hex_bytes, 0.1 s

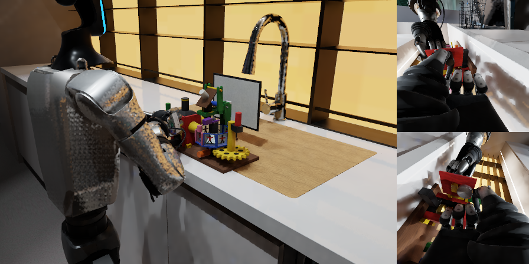R -113 268 930, -54 -2 84, -84 0 -54, 11, tips -3 -83 139, -3 -109 140, 3 -82 91, 19 -84 92, 32 -91 85. L -138 314 946, 43 -2 -90, 88 23 41, 14, tips -1 88 136, -1 118 138, 6 89 85, 19 95 85, 32 100 78. Camera 378, 0 33 94, 100 0 0

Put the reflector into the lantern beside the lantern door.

8177FE809800800800FFF8008008008008008008008008008008008008008008007FC8037FB800800800FFF800800800800800800800800800800800800800800800
